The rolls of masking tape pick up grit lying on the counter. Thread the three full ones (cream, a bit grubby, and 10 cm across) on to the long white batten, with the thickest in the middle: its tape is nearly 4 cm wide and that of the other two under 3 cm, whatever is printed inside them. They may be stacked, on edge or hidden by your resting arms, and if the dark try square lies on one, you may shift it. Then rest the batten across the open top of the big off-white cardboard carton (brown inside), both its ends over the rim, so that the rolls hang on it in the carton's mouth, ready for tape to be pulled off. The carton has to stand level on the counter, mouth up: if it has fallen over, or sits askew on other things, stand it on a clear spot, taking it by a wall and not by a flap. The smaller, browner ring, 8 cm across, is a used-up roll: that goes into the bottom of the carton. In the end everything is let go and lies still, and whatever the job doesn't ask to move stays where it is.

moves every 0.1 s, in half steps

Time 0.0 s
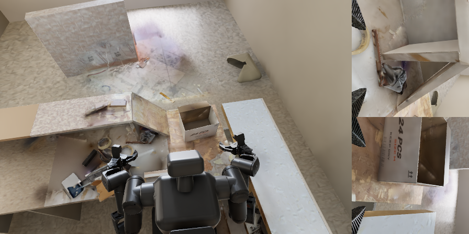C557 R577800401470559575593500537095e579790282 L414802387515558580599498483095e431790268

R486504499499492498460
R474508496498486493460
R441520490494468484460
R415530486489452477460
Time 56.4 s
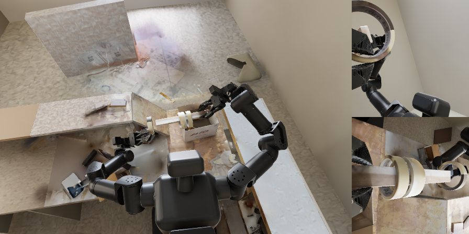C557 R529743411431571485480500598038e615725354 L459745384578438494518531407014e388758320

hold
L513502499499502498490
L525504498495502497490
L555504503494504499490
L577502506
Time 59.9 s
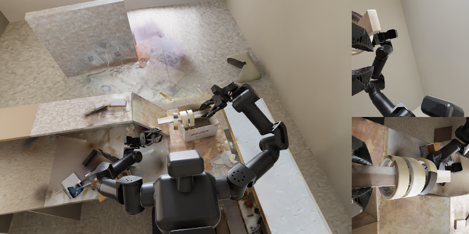C557 R533746416430571487481499598038e615724354 L474749386577437495516528405028e396767322

R560554558498512500490
R560562558498510500490
R562562558498510500490
R560562560498510500490
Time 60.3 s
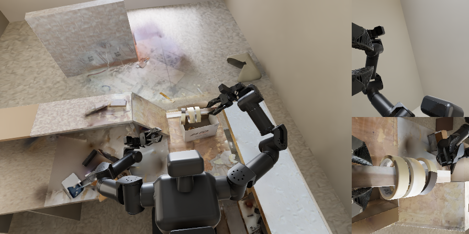C557 R545757429430571493488499599038e615728353 L474749386577437495517528405028e396767322

R558560559498510500490
R556560557496510501490
R546566546496508501490
R536574538498508500490
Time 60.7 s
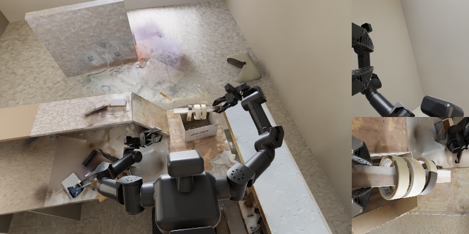C557 R557769440429571497495499600038e611731356 L474749386577437495517528405028e396767322

R518582519
R505584505
R499580498
R499572496
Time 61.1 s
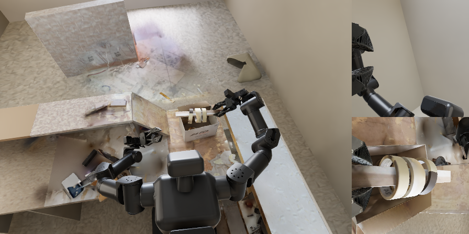C557 R558784442429571498496499600038e609736357 L474749386577437495517528406028e396767322

R499554496
R499540496
R499528498
R497526497
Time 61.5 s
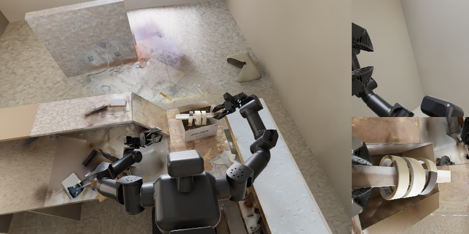C557 R558791442429571498496500600038e608739357 L474749386577437495517528406028e396767322

R497516497
R499508498
hold
hold
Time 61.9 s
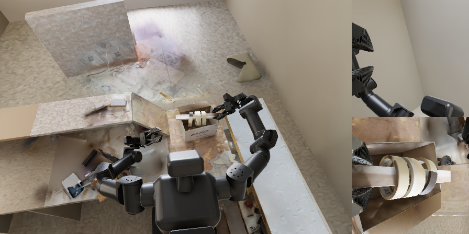C557 R558792442429571497496500600038e608740357 L474749386577437495517528406028e396767322

hold
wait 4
R498500500500500500524
R498500500500500500524
R500500500500500500521
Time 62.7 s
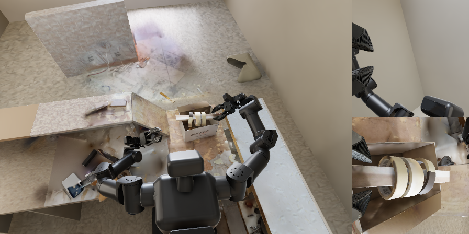C557 R558792441429571497496500600054e608740357 L474749386577437495517528406028e396767322

R500500500500500500510
hold
hold
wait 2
R504490501
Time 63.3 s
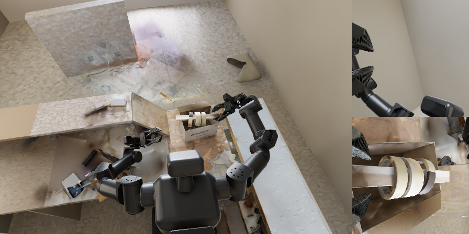C557 R558792441429571497496500600060e608739357 L474749386577437495517528406028e396767322

R508480500
R520452503
R530428503
R534416506
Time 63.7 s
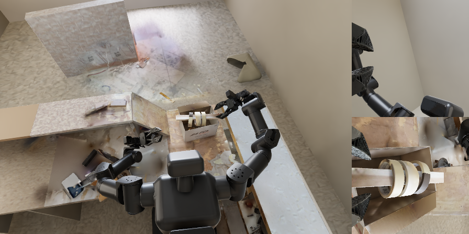C557 R562783441429571496496501600060e609736357 L474749386577437495517528406028e396767322

R534416506
R525438506
R517460506
R510484502
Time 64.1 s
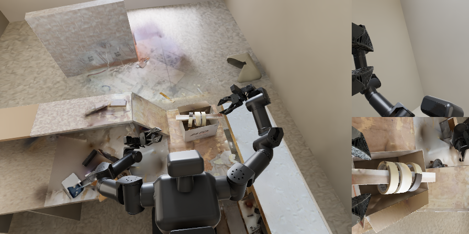C557 R566772442429570497496500600060e610732357 L474749386577437495517528406028e396767322

R506494501
R504498501
R504498501
hold
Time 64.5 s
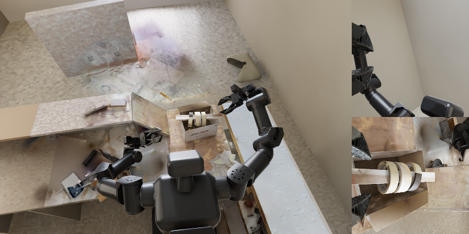C557 R566772442429571497496500600060e610731358 L474749386577437495517528406028e396767322

hold
hold
hold
hold
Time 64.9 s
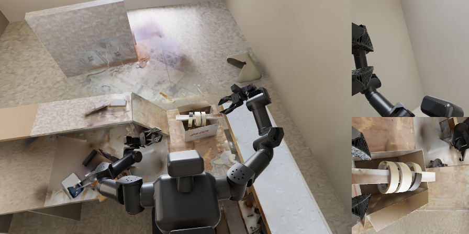C557 R566772442429571497496500600060e610731358 L474749386577437495517528406029e396767322

hold
hold
hold
hold
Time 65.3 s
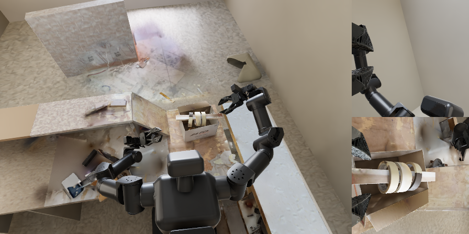C557 R566772442429571497496500600060e610731358 L474749386577437495517528406029e396767322

done
